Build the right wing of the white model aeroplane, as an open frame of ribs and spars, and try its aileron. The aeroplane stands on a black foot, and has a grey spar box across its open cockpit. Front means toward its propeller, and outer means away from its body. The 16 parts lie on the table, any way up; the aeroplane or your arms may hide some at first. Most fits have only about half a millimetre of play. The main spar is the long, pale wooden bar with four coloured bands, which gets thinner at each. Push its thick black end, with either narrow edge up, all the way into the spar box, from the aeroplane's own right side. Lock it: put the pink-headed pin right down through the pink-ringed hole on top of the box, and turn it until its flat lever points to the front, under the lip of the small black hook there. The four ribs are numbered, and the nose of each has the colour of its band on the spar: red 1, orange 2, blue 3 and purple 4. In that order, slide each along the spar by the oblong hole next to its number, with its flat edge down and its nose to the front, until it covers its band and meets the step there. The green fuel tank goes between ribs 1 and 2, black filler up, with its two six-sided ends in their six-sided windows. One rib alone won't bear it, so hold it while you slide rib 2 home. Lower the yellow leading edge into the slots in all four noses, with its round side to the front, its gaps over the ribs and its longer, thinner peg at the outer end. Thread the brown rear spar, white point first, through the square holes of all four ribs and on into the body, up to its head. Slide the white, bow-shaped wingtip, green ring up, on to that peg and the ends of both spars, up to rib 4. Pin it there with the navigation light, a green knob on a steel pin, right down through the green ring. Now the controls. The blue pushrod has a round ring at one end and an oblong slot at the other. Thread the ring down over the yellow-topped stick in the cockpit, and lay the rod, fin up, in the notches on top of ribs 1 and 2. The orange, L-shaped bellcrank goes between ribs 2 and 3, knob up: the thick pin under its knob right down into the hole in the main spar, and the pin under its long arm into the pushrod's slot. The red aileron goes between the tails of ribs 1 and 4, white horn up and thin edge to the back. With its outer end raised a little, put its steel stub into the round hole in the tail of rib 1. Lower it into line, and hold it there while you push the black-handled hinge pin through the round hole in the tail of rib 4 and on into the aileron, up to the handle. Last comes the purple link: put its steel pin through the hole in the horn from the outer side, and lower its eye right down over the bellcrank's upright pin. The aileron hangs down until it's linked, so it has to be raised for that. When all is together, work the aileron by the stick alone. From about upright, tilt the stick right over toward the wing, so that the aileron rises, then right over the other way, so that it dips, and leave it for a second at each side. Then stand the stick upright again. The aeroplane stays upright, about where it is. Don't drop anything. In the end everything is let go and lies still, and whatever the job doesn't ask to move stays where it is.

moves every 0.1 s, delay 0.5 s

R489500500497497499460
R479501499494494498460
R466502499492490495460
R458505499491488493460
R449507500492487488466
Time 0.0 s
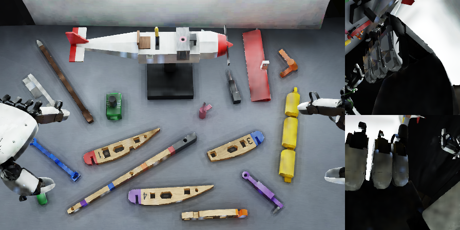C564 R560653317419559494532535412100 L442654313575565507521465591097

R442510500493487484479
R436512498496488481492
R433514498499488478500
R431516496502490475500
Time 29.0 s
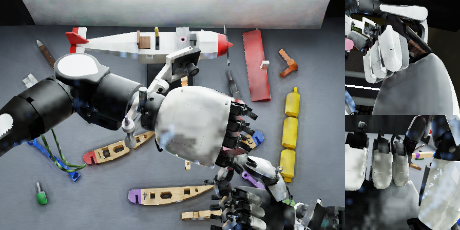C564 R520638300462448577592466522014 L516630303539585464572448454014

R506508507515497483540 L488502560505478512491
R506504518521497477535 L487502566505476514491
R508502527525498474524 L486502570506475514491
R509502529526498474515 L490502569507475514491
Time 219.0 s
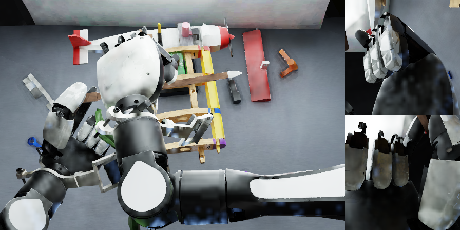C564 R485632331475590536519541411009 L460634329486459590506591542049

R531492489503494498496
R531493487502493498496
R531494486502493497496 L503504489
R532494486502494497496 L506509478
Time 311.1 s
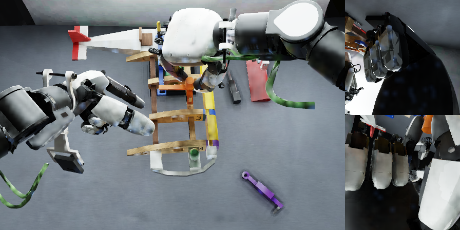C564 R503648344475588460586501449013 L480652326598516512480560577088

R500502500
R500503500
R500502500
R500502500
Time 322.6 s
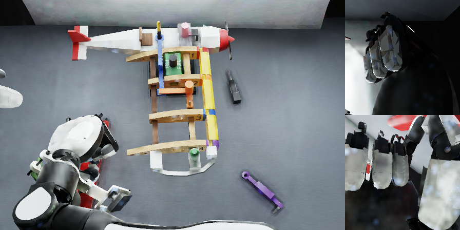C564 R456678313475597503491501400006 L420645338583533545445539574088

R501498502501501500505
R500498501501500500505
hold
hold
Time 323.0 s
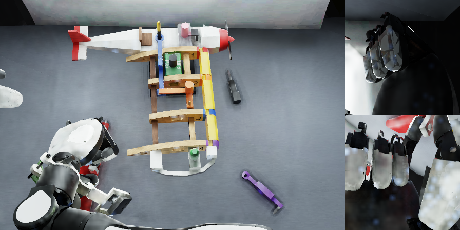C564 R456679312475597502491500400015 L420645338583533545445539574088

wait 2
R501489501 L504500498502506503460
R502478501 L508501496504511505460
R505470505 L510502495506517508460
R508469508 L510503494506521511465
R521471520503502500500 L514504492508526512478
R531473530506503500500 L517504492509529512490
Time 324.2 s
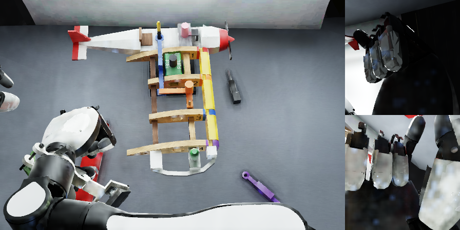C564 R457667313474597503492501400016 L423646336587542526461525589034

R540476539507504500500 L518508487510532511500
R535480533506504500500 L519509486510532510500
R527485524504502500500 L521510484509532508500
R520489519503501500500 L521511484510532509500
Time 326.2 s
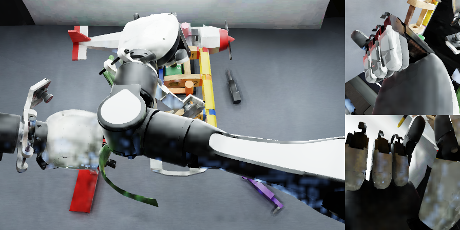C564 R488644346474593527482523404017 L454665313500596472600499498028

hold
hold
L501508498
L501516496499501500500
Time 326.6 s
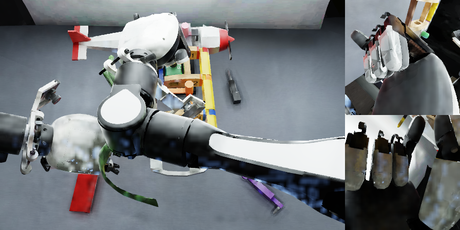C564 R488644346474593527482523404017 L456666313498597474600500492028

L500522494498502500500
L501522495
L502518495499502500500
L502514496
L502510497
L501508498
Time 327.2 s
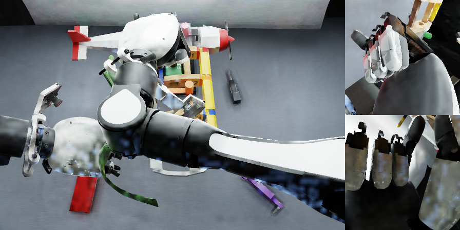C564 R488644346474593527482523404017 L456670312498597475600499491028

L500505499
L500502500
hold
hold
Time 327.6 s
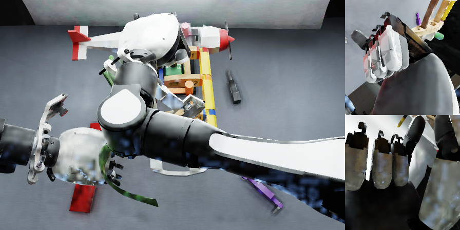C564 R488644346474593527482523404017 L456676311497597474599500488028

hold
L500500500500500500473
L500500500500501500473
L500500500500501500487
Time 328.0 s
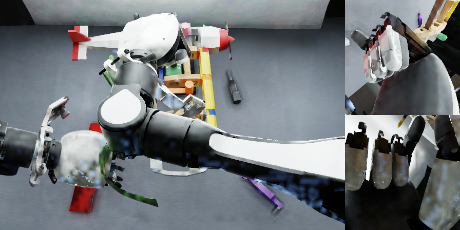C564 R488644346474593527482523404017 L456678311497597474599499488028

L500500499500500500492
L500500499500500500492
L499500500500500501492
R509496494497499502540 L500488500
R518492488494498504540 L501477499
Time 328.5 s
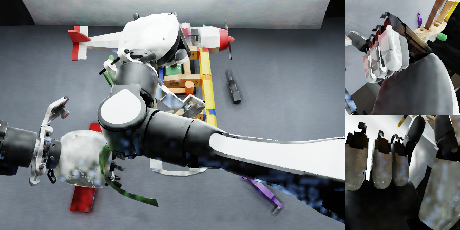C564 R488644346474593527482523404017 L456678311498597474599499488013

R532486483491497506540 L502468503
R544481480489497507540 L503464507501499499492
R549480480488498507540 L514463519499496499492
R550481480488499507532 L526462529498494500492
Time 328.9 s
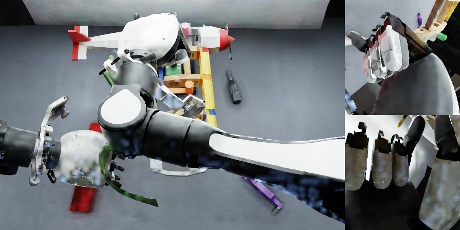C564 R488644346474593526482522404021 L456677311497596474599500488013

R542485484491499506521 L537460538499493499492
R534488488493499505513 L544460538498494498492
R525491491495500504509 L541465534498495499492
R518493492496500504506 L537471529499496499492
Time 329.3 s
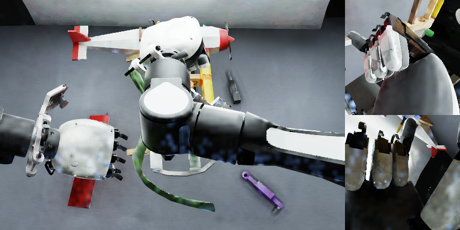C564 R497639337465593511488507401064 L458667311496596471599501489013

R511496496498500502505 L529483522499498499492
R505499498 L523493517499498500492
R502500500 L514505510
L508512505
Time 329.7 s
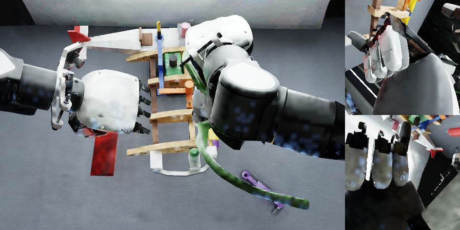C564 R510634331459591498490494401085 L470652323500593464600500500013

L504509501
L501504500
hold
hold
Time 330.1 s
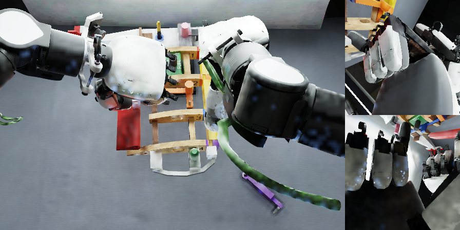C564 R513633329456590496491491401087 L479646332502593463600500505013

L501499501
L501499501
hold
hold
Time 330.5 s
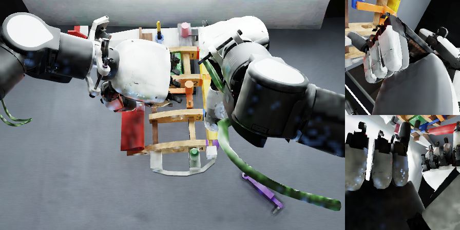C564 R513633329456590496491491401087 L480649332501593462600501505013

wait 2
L501504501501499498492
L501508503502498496492
L499507501501498497492
L497505499
L498502499
hold
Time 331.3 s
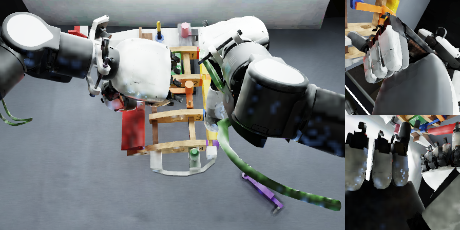C564 R513633329456590496491491401087 L481649332501593462600500505013

hold
hold
L500500500
L501500501
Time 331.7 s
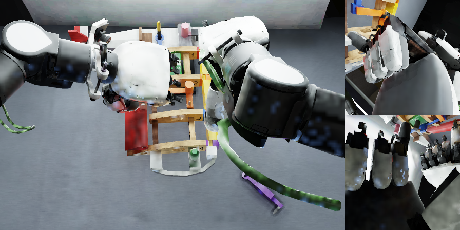C564 R513633329456590496491491401087 L481651333506593465600496506013

L501500502
L500500503
L501500503
L502500503
L502500503
L501500503
L501499503
L500499504
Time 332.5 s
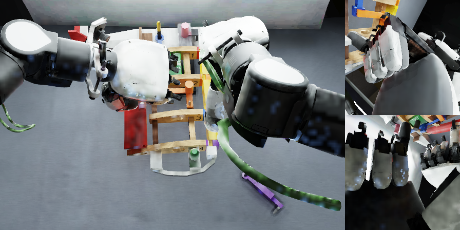C564 R513633329456590496491491401087 L481651334506593465600496507013

L500499503
L500500502
hold
hold
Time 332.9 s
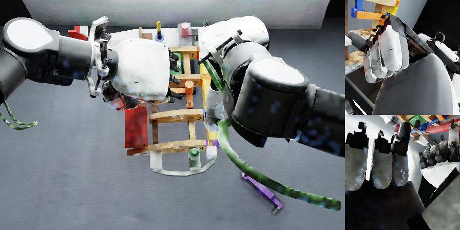C564 R513633329456590496491491401087 L481651334506593464600496506013

L500501502
L499503502
L500503500501500500492
L500502499502501500492
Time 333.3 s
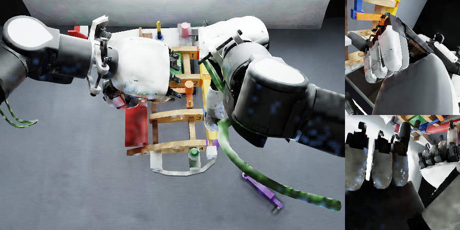C564 R513633329456590496491491401087 L481651335506593464600496506013

hold
hold
hold
hold
hold
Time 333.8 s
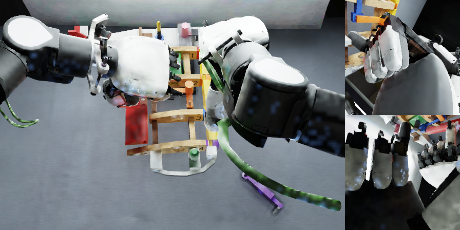C564 R513633329456590496491491401087 L481652336506594466600496506013

L500500499
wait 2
L500500500
L500501500
L500501500501500500492
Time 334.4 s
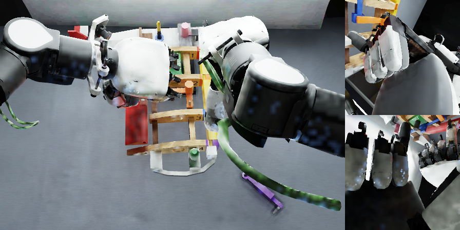C564 R513633329456590496491491401087 L481652336506594466600496506013

L500501500
L500502500502500500492
hold
L500501500502500500492
L500501500
L500502499502500500492
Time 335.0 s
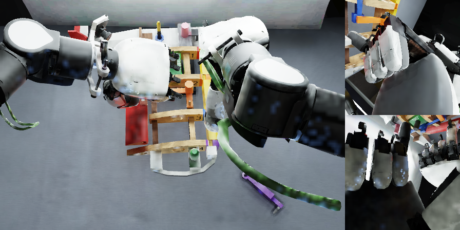C564 R513633329456590496491491401088 L481652336506594467600496506013

L500502500
hold
hold
hold
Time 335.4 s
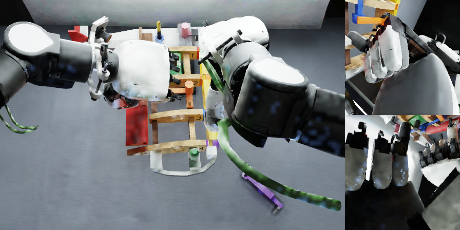C564 R513633329456590496491491401088 L481653336506595469600496506013

hold
hold
hold
L500501499502500500492
